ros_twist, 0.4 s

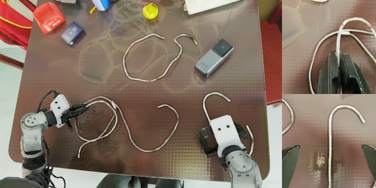R 237 -281 91, 59 25 -77, 38 -93 -1, 81. L 279 143 75, 45 -62 -64, -79 -61 2, 4. Camera 179 -209 727, 23 23 -95, 9 -97 -22

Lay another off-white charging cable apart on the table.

right_twist: {linear: {x: 0.000, y: 0.000, z: 0.000}, angular: {x: 0.00, y: 0.00, z: 0.00}}
right_gripper: {position: 0.082}
left_twist: {linear: {x: 0.001, y: 0.014, z: 0.059}, angular: {x: -0.01, y: -0.02, z: 0.04}}
left_gripper: {position: 0.000}
